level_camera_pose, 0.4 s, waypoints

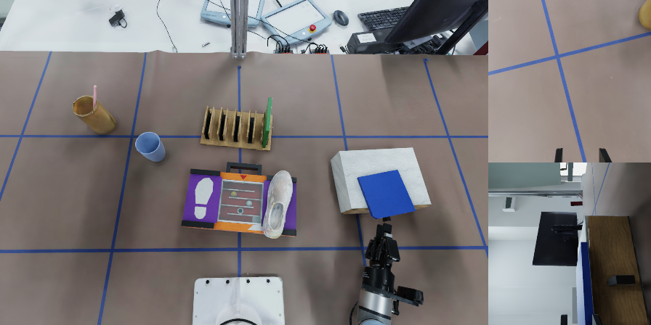R 416 715 66, 31 0 95, 1 100 0, 29. L -804 580 232, 4 100 8, 97 -2 -24, 42. Camera 820, 2 94 35, 100 -2 0
R604679266531500595501600500029 L299645308504600508597498476042

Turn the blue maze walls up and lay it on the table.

R607682277531500595501600500030 L299645308504600508597498476041
